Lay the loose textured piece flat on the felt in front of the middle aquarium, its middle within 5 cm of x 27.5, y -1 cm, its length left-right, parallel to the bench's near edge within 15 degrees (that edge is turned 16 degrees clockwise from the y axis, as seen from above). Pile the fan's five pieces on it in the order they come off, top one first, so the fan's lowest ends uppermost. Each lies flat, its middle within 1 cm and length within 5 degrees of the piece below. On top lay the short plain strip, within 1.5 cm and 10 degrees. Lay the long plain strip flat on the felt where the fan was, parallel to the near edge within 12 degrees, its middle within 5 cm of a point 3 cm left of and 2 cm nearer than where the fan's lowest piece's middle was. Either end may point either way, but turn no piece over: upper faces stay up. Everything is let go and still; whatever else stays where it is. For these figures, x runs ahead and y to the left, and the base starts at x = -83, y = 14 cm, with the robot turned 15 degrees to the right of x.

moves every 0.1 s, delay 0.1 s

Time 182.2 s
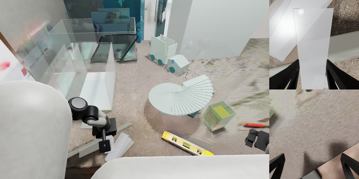C546 R625640307522591535585500448089e575607229 L466654323504600500403504476042e415558266

L486499511499479501490
L486499511499479501490
L486499510500480501490
L487499510500480501490
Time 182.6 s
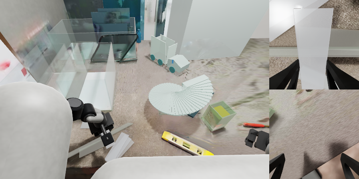C546 R625640307522591535585500448089e575607229 L461654328503600501415503448042e415557265

L487499510499479501490
L488498511499479500490
L487498511499480500490
L487499510499480501490
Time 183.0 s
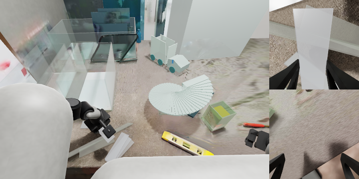C546 R625640307522591535585500448089e575607229 L456654332502600501433503425042e414557264

L488499510499479501490
L489499510500479500490
L490499511500480499490
L491500511500480499490
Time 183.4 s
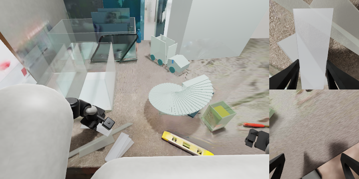C546 R625640307522591535585500448089e575607229 L449654336501600501461501408042e415559264

L491500512499480500490
L492502511499480500490
L494503510500482499490
L497503507500488499490
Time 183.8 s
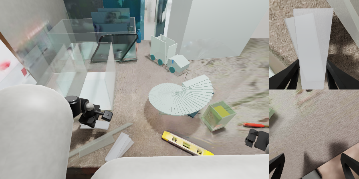C546 R625640307522591535585500448089e575607229 L444655341499600501488501401042e416562265

L499504504499492499490
L500504504500494499490
L500505504500494499490
L500505503500495499490
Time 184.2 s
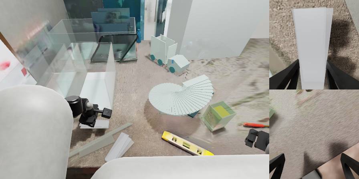C546 R625640307522591535585500448089e575607229 L443657342499600501496501400042e417564266

L501504502500497499490
L502504502
L502503502
L502502502
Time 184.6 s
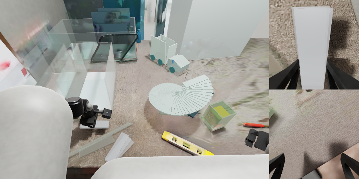C546 R625640307522591535585500448089e575607229 L443660341500600500500500400042e418566266

L501499503
L501498503
L501498504
L501498503
L501498503
L502498503
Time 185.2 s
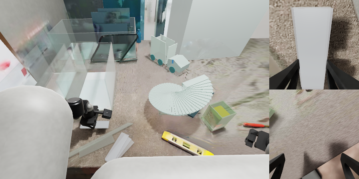C546 R625640307522591535585500448089e575607229 L443660342500600500500500400042e418566266

L501498502
L501499501
hold
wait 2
L500499500500500500514
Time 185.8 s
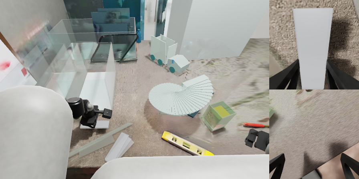C546 R625640307522591535585500448089e575607229 L443660342500600500500500400042e418566267

L500499500500500500513
L500499500500500500511
hold
hold
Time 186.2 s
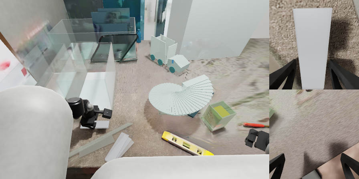C546 R625640307522591535585500448089e575607229 L443660342500600500500500400054e418566267

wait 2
L500496500
L500492500
L502489498500504500500
L503487495500508500500
L506490491499514500500
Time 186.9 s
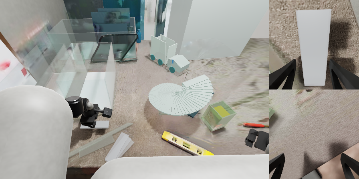C546 R625640307522591535585500448089e575607229 L444657343500600502497502400054e417565266

L509494487499519500500
L510497485499520501500
L509498486500520501500
L510499487500520500500
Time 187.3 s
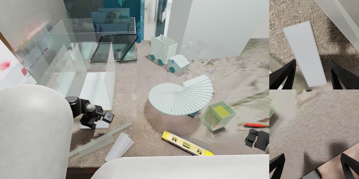C546 R625640307522591535585500448089e575607229 L448655338501600501472501404054e415560265

L510499488500520500500
L510499488500520500500
L510499488500520500500
L510499488500520501500
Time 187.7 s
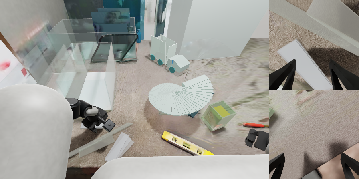C546 R625640307522591535585500448089e575607229 L453655334502600501445502416054e415558264

L511499488500520500500
L512499488500520500500
L510499488500520500500
L511499488500520500500
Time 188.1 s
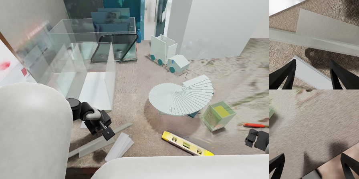C546 R625640307522591535585500448089e575607229 L458655329502600500421502439054e415557265

L512499488500520500500
L513499488500520500500
L515499489500520499500
L515499489500520499500
